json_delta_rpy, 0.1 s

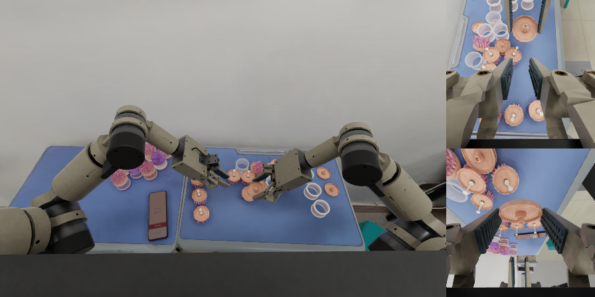R 366 -105 131, 5 53 -85, -100 7 -1, 50. L 376 -7 172, 0 -60 -80, -100 1 -1, 21. Base. Head 0 53. Camera 78 0 721, 60 -1 -80, -1 -100 0

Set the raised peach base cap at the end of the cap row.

{"right": {"position": {"x": -0.4, "y": -6.1, "z": -1.0}, "rotation": {"roll": 0.3, "pitch": 0.0, "yaw": -0.4}, "grip": 0.49}, "left": {"position": {"x": 1.0, "y": 3.7, "z": 2.2}, "grip": 0.29}}
